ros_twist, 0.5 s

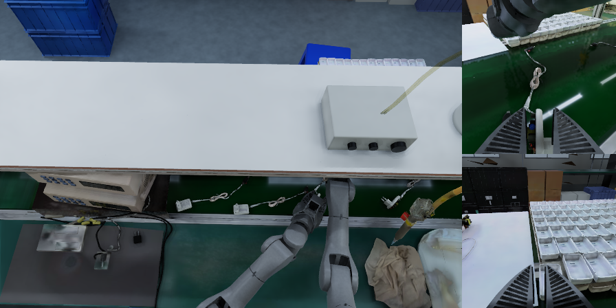R 827 -338 62, 88 -10 -46, -11 -99 0, 17. L 527 -279 36, 69 -45 -57, -53 -85 1, 39. Camera 67 43 1278, 46 2 -89, 3 -100 0

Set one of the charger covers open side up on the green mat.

right_twist: {linear: {x: 0.014, y: -0.001, z: -0.033}, angular: {x: 0.00, y: 0.00, z: 0.00}}
right_gripper: {position: 0.000}
left_twist: {linear: {x: 0.005, y: -0.004, z: -0.009}, angular: {x: 0.01, y: 0.00, z: 0.00}}
left_gripper: {position: 0.000}
